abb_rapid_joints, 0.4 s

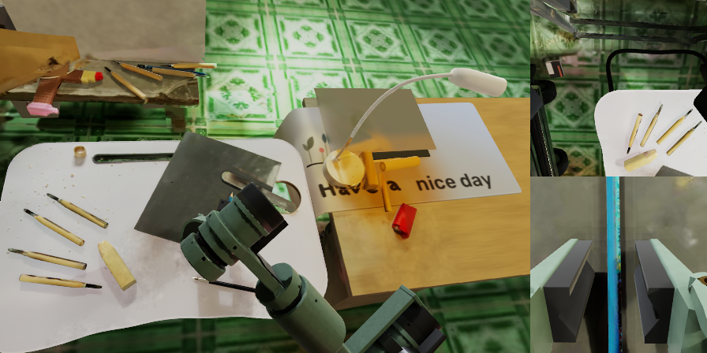R joints 141 -97 -110 -86 -3 113 56, 517 -159 21, 44 -17 -88, -36 -93 -1, 23. L joints -13 108 -139 -94 104 143 -20, 406 422 327, 1 -1 -100, 100 -1 1, 75. Camera 251 -90 703, 47 -22 -86, -16 -97 16
T_ROB_R: MoveAbsJ [140.5,-96.6,-109.8,-85.5,-3.3,113.2,56.1], vmax, fine, tool0;
T_ROB_R: g_MoveTo 22.6;
T_ROB_L: MoveAbsJ [-12.5,108.3,-139.3,-93.9,103.9,143.1,-20.2], vmax, fine, tool0;
T_ROB_L: g_MoveTo 75.4;

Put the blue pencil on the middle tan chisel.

T_ROB_R: MoveAbsJ [140.8,-96.4,-110.2,-85.4,-2.5,113.3,56.2], vmax, fine, tool0;
T_ROB_R: g_MoveTo 21.7;
